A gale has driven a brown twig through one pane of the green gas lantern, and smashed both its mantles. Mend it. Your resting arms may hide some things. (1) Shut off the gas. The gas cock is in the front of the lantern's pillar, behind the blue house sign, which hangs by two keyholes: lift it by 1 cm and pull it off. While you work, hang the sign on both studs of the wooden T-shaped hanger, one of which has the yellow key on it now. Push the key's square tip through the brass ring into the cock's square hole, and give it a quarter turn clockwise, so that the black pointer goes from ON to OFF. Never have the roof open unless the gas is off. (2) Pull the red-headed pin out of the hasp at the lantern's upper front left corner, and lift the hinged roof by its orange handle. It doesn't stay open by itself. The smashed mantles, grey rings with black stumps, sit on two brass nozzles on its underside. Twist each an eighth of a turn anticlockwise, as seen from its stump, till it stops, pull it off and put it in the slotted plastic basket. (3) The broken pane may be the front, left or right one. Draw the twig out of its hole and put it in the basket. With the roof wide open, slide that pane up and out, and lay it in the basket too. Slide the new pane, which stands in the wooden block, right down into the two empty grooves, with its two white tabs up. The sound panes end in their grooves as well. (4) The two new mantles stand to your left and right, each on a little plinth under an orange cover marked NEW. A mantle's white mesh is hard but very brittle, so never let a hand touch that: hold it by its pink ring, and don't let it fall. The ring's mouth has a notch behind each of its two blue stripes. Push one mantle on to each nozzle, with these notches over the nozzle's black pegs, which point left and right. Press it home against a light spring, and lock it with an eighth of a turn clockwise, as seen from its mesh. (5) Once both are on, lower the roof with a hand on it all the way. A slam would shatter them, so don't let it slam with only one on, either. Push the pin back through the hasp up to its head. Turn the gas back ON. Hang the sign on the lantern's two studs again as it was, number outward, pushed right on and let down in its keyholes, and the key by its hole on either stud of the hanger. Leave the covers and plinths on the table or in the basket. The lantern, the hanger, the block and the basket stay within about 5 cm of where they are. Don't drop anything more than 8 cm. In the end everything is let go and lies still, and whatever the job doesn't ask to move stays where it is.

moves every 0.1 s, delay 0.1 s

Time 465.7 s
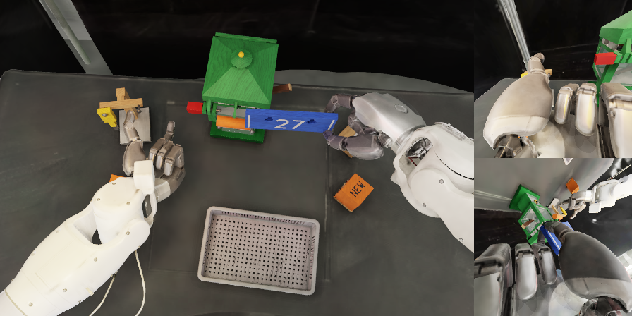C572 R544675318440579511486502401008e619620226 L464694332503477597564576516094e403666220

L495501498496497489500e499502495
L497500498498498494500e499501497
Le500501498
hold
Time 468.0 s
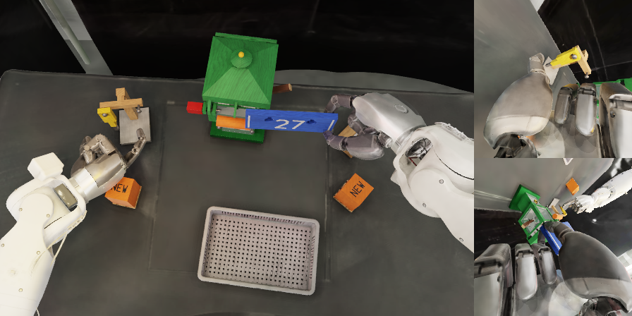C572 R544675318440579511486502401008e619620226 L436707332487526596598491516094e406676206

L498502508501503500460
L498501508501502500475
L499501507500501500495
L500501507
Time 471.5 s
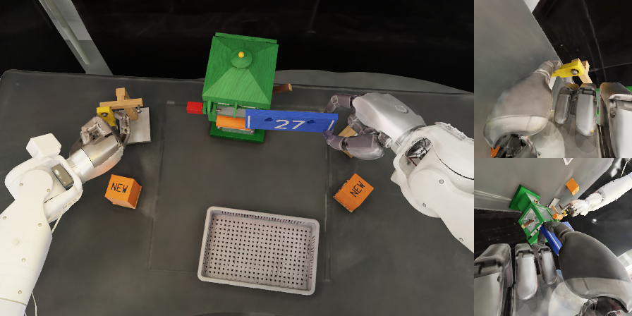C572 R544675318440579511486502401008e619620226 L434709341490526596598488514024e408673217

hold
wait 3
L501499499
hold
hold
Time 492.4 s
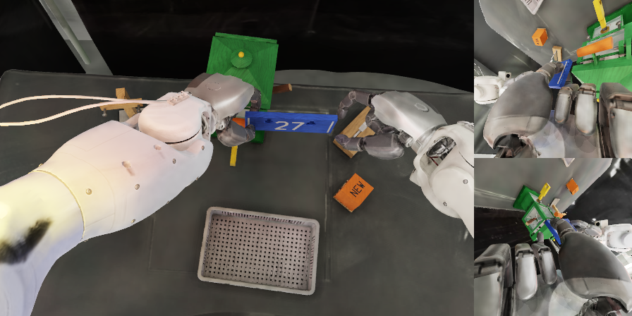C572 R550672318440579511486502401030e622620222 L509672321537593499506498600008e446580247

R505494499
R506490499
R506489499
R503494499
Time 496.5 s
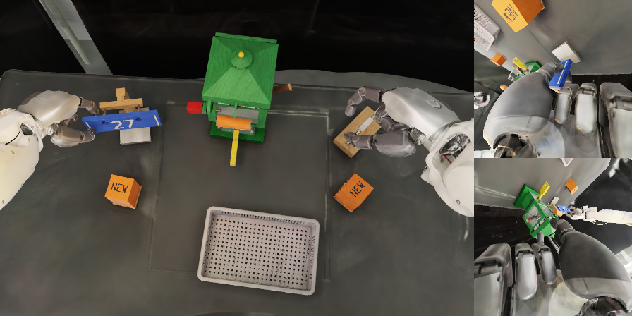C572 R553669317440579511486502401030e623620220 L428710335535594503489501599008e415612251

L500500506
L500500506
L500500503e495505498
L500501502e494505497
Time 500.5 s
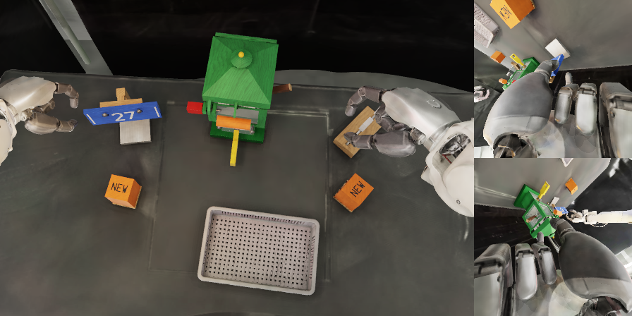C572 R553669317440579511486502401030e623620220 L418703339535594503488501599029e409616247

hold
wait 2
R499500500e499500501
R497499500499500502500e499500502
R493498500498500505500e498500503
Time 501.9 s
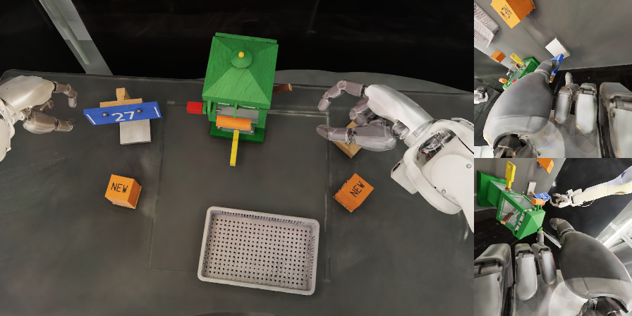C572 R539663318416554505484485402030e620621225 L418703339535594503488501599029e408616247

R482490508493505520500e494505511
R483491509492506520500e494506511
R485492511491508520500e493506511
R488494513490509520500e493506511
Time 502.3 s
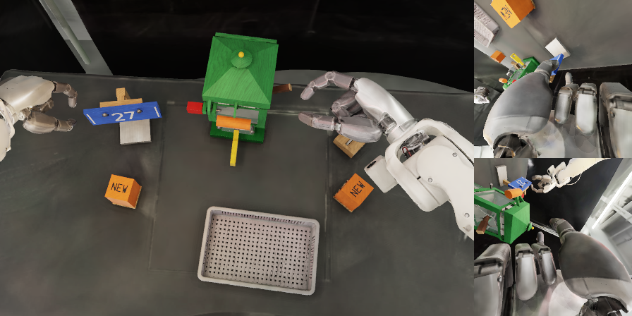C572 R531659321404527508483468407030e618624229 L418703339535594503488501599029e408616247

R491496514490510520500e492507511
R493499516489511520500e492509511
R495503517488511519500e491510511
R497508517487512518500e491510511
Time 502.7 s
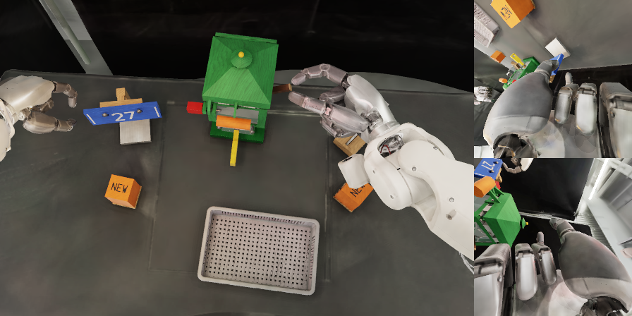C572 R527657327402500522481448417030e614627234 L418703339535594503488501599029e408616247

R499513516486513518500e491510511
R500518515485514517500e490510510
R501523514484514515500e490511510
R501528512483514514500e490512509
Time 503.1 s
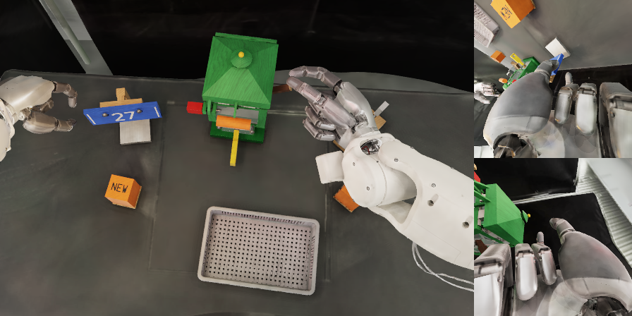C572 R527663334412482543483426435030e610631238 L418703339535594503488501599029e408616247

R501532509482514513500e490512509
R500535505482513512500e490512508
R500537501481512510500e490512507
R499540498481512509500e491512506
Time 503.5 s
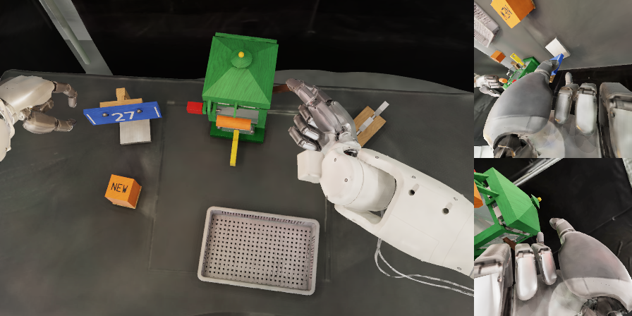C572 R527676337426482565487409461030e606636242 L418703339535594503488501599029e408616247

R497540495481511508500e490513506
R495541491481510507500e490512505
R495540488481509506500e491512505
R494538485482508505500e491511504
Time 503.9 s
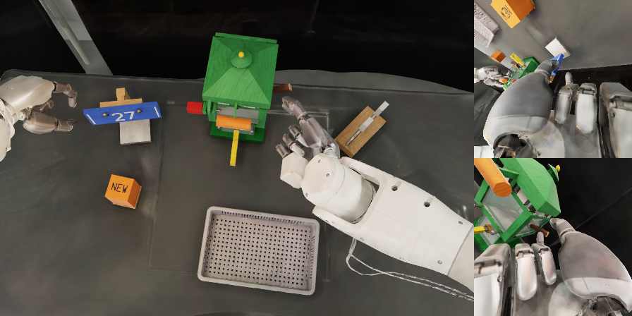C572 R526693335440495580494401490030e602641244 L418703339535594503488501599029e408616247

R493535484483507504500e492511503
R492533483484506504500e492510503
R492530483485505504500e493509503
R492526483487504503500e493508502
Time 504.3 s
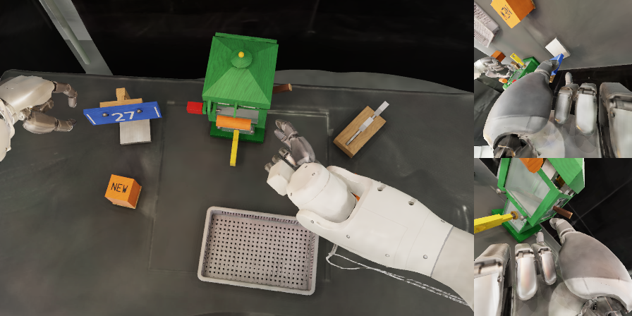C572 R523707328448513585501401515030e599645245 L418703339535594503488501599029e408616247

R492522484489503502500e494507502
R493518486490503502500e495506501
R494513488492502502500e496505501
R496509491495501501500e497503500
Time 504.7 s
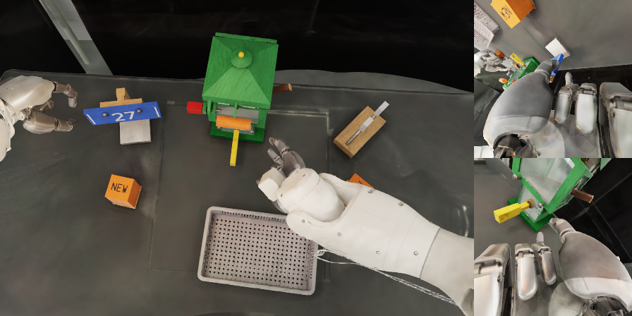C572 R520715322452525584506405531030e597648246 L418703339535594503488501599029e408616247

R498506495497501500500e498502500
R499503498e499501500
hold
hold
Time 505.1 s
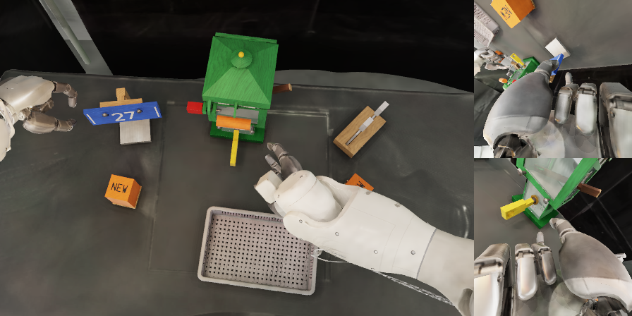C572 R519717320453527584507406534030e596649246 L418703339535594503488501599029e408616247

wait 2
R494502501499500500514
R488503501499500500514
R485503501499499500508
R486503501498500500500e486491511
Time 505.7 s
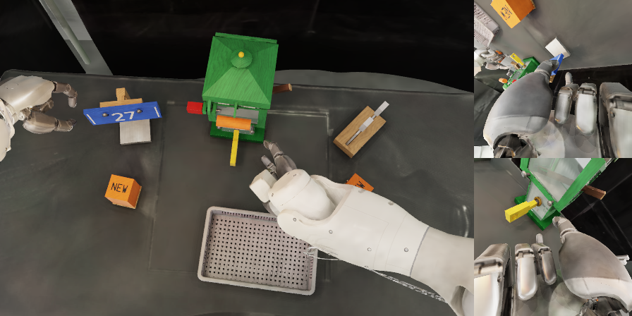C572 R516718321453528583506407535042e594649247 L418703339535594503488501599029e408616247

R486503501e485488513
R486501504
R487503502499499500500
R488503501
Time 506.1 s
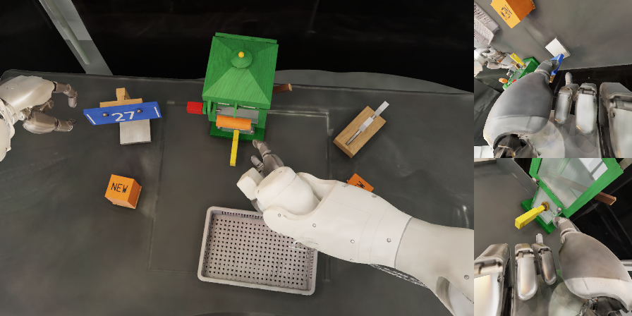C572 R511719321453530583506407537042e588647251 L418703339535594503488501599029e408616247

R491502501e488490508
R492502501e487487509
R491499503
R491501502
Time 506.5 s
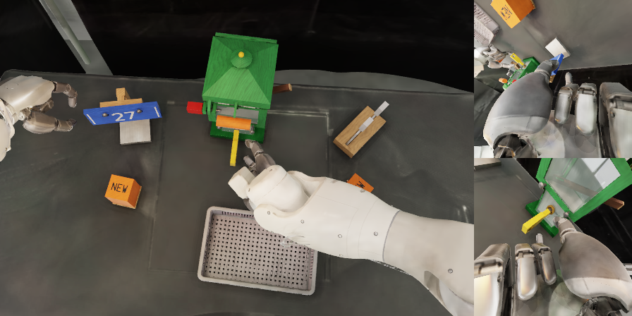C572 R507720322453531582506408538042e583644254 L418703339535594503488501599029e408616247

R493501502
R494501501e490492505
R494501501e489490506
R494500503
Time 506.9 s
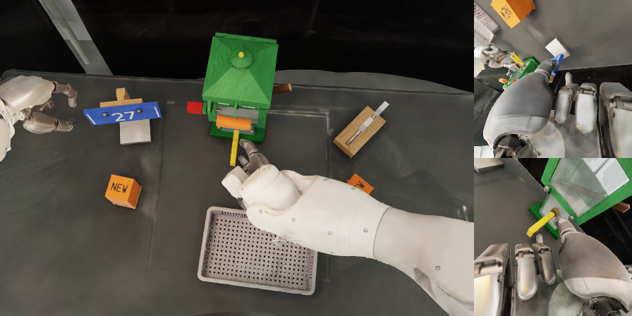C572 R504721322453531582506408538042e580643255 L418703339535594503488501599029e408616247

R495501502
R495501501
R495501500e492493504
R496501500e492491504
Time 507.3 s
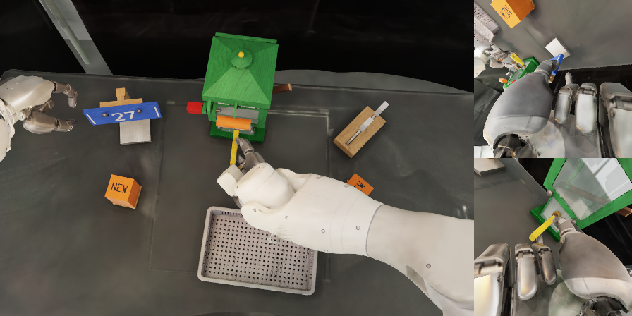C572 R502721323453531582506408538042e577642256 L418703339535594503488501599029e408616247

R496499502
R497500501
R497500501
R498501501499500500466
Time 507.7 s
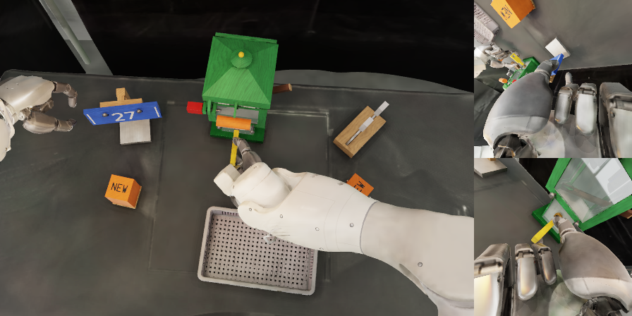C572 R501721324452531582506408538042e575640257 L418703339535594503488501599029e408616247

R499501500499500500466e496496502
R499500499500500500484e497496501
R499500499500500500484
R500501499499500500484
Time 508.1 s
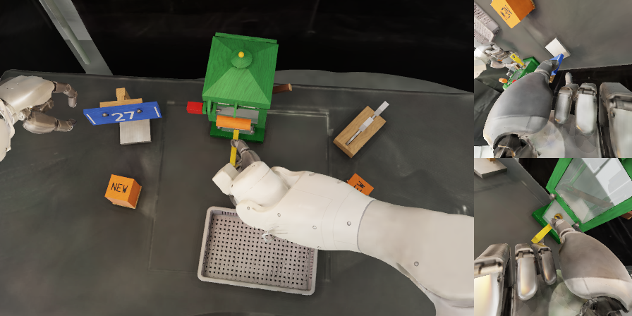C572 R500721324453531583506408538028e574639258 L418703339535594503488501599029e408616247

R500498501495501501490
R500496503491502501490
R500498502496501508490
R500500500501501516490
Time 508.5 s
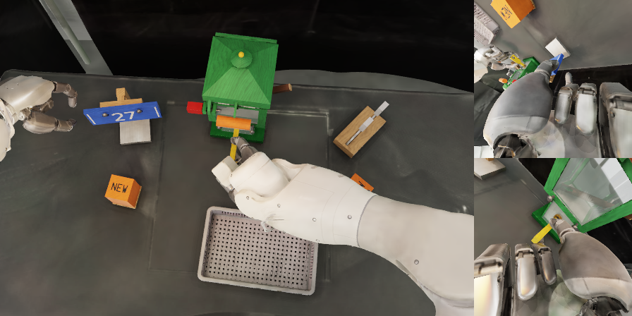C572 R500720325454536581507410544028e573638258 L418703339535594503488501599029e408616247

R501501499502501519490e517506494
R501501499502501519490e515507494
R500502499502503518490
R500502499501505518490
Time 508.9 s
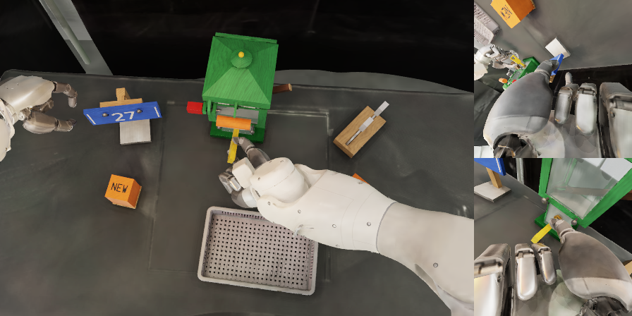C572 R500719325447521582531414541028e580641256 L418703339535594503488501599029e408616247

R501502498499506517490
R501502498498508516490
R500502499497508517490
R500502499497506517490
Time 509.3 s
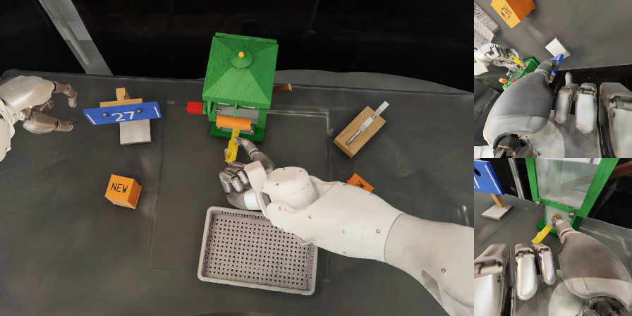C572 R500719325453506588559427536027e584648252 L418703339535594503488501599029e408616247

R500502498497506517490
R500502498496506517490
R500502498494506517490
R500502498492507516490
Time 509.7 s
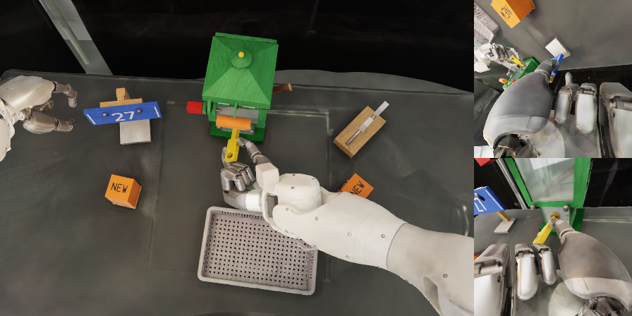C572 R501718326461499592578447533027e587653249 L418703339535594503488501599029e408616247

R499502498491506516490
R499502498491505516490
R499502498491504516490
R499502498490504515490
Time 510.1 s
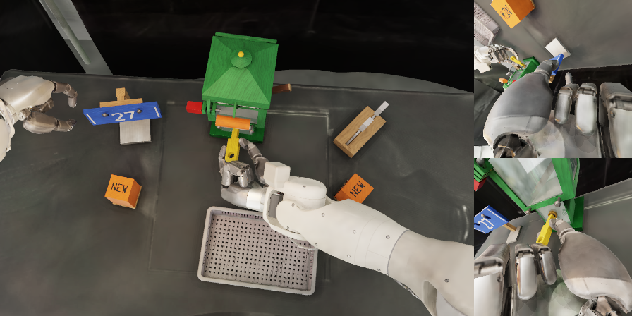C572 R501718326470502595591471530027e588658247 L418703339535594503488501599029e408616247

R499502498491502516490
R499502498492501517490
R499502497493500517490
R498502497494500518490e499521487
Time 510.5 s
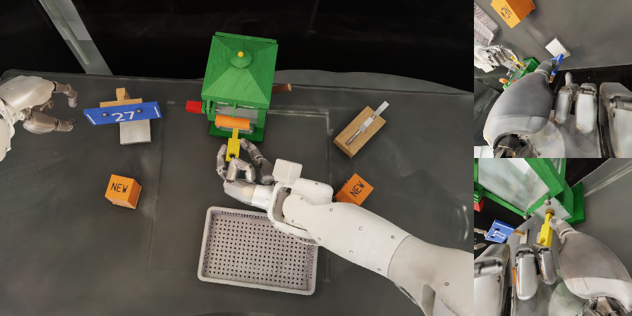C572 R502718326472507596596498528027e588662244 L418703339535594503488501599029e408616247

R497501498497499511490e499517489
R498501497499499503490
R497500497
R497500498
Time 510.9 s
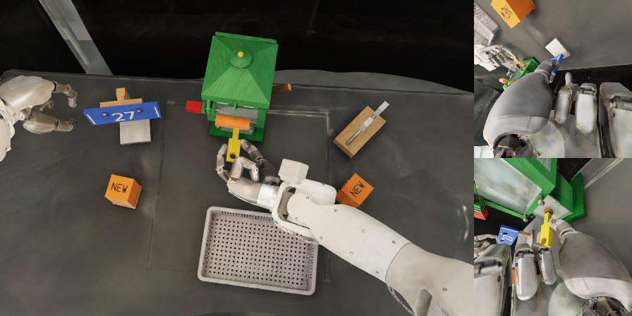C572 R503719326472507596596511527027e588666241 L418703339535594503488501599029e408616247

R497500498
R497500498
R497500498
R497500498
R497500498
R497500498
R497500498
R497500498
R497500498
R497500498500499500521
R497500498500499500521
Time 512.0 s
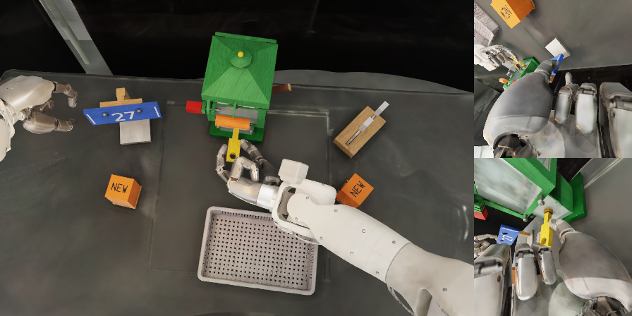C572 R503719326472507596596511527028e588666241 L418703339535594503488501599029e408616247

R498500498500499500514
hold
hold
hold
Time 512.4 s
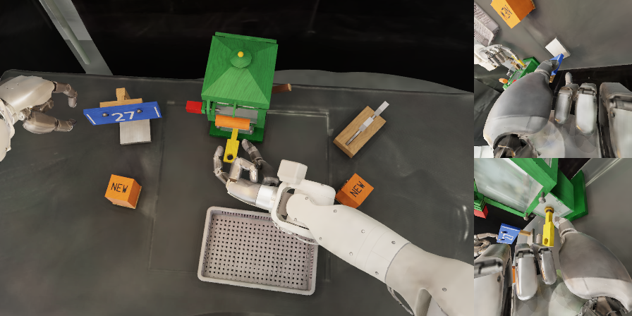C572 R502719326471508595595511528042e588666241 L418703339535594503488501599029e408616247

hold
R500495497
R500489494
R501487495
R501491497e507504493
R501491497e507506491
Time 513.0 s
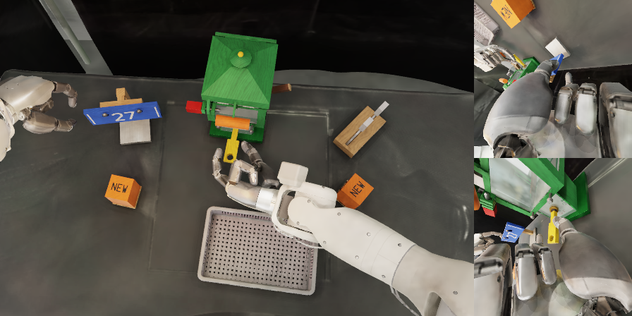C572 R502714324471507595595511529042e591665240 L418703339535594503488501599029e408616247

R501490494
R501487494
R502491496
R501496499
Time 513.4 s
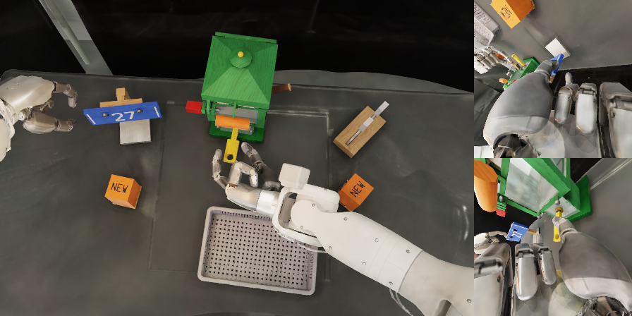C572 R502710321471508595595511529042e594666238 L418703339535594503488501599029e408616247

R501499501
hold
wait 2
L533488505502502493500e504495503
L594463509504507480500e513484507
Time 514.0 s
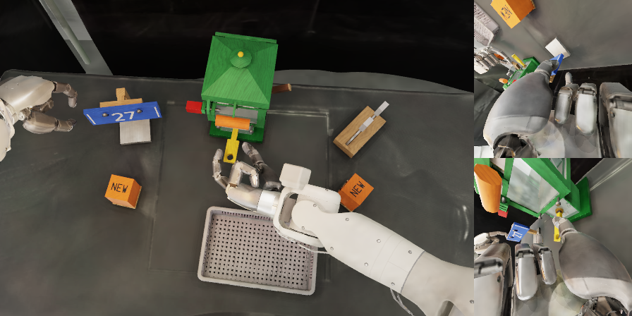C572 R502710321471508595595511528042e595665238 L420702339537593504489501599029e409615247

L604455506503509478500e516481508
L552476501501505490500e509490504
L510495499
hold
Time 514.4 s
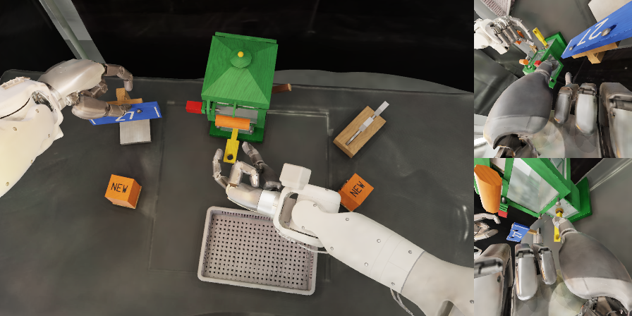C572 R502710321471508595595511528042e595665238 L449690341556583503497499600029e413611249

hold
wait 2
L530496498502504496500e506500504
L586487490504512490500e517500510
L597484484503514489500e520499512
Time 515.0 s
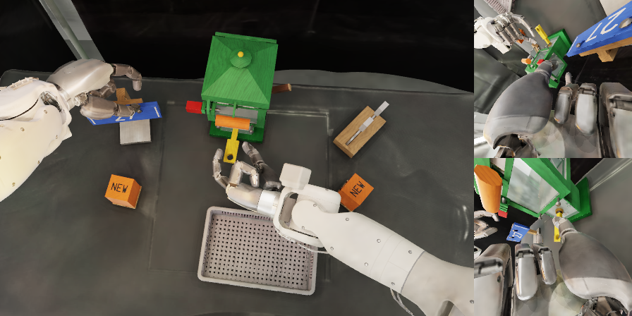C572 R502710321471508595595511528042e595665238 L460688340560580502501497600029e414611250

L549492490501507495500e511499506
L510499498
L500500500
hold
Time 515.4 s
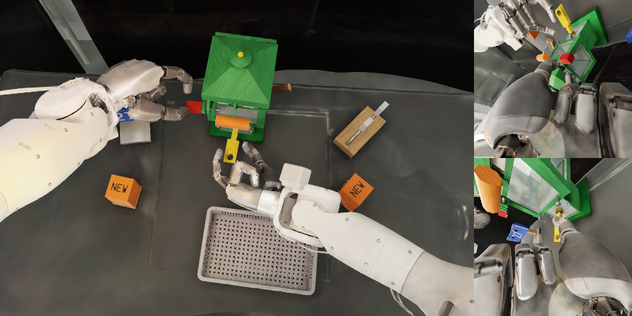C572 R502710321471508595595511528042e595665238 L478685337565576498510494599029e419611252

hold
L502504500500500500505
L504509499501500501505
L506512499
L506513500
L506513500
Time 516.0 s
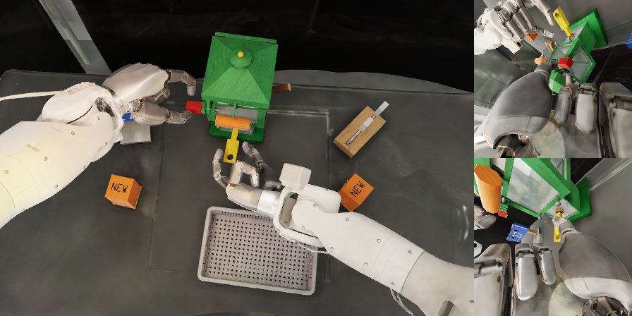C572 R502710321471508595595511528042e595665238 L480689337564577499510493599033e420612253

L507513500
L504508500500500500466e499509501
L502502499500500500466e496506499
L499501500500500500488
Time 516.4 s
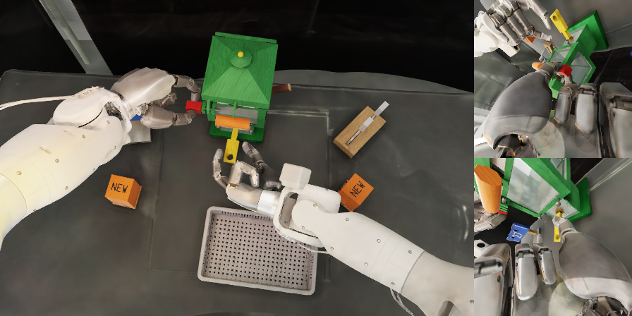C572 R502710321471508595595511528042e595665238 L482693337564577499510493599014e421615254

L500500500500500500488
L501500499499500500488
L495500500
L490501501
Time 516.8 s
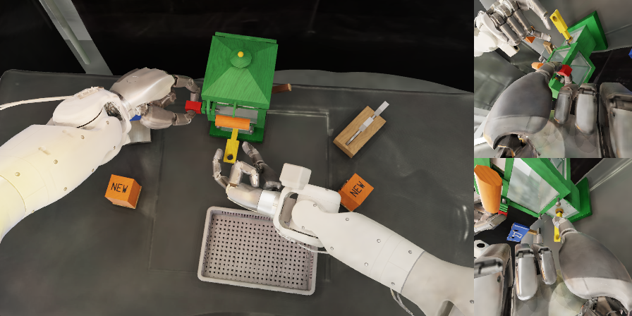C572 R502710321471508595595511528042e595665238 L481693338564577499510494599015e420616254

L488501502
L490500501
L493500501
L493500501
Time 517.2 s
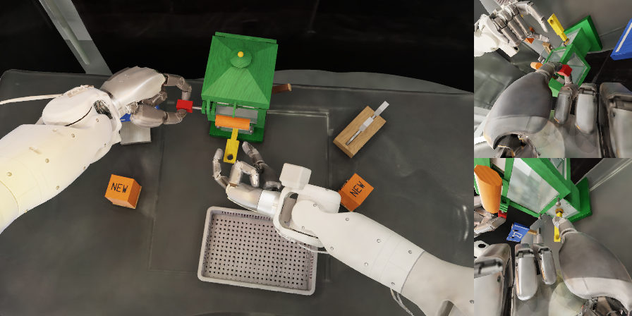C572 R502710321471508595595511528042e595665238 L477693338564577499510494599015e419616253

L493501501e493507497
L493501501e492507496
L493501501
L494500500
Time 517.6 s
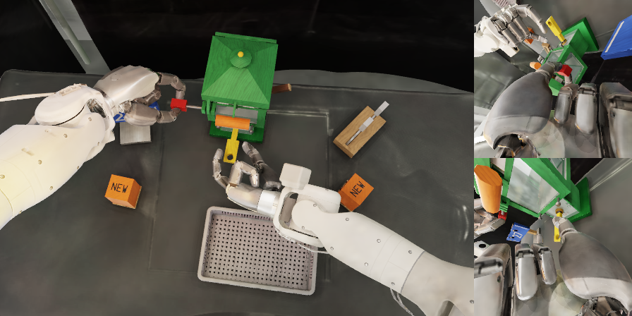C572 R502710321471508595595511528042e595665238 L474693339564577499510494599015e417618252

L495500500
L495500500
L496500500
L497501500
